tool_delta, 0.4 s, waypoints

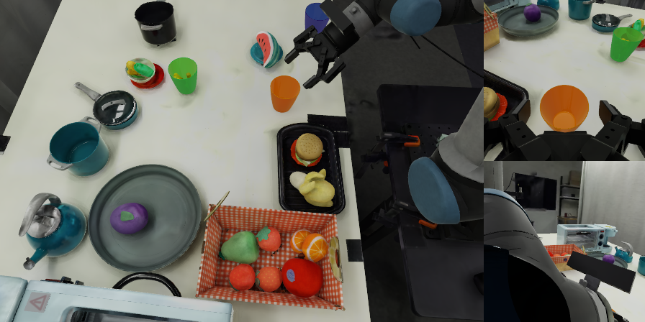R 144 630 572, -72 60 -36, -44 1 90, 85. Camera 750, 1 89 46, 100 -1 0

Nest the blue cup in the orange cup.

R480511476504457466501
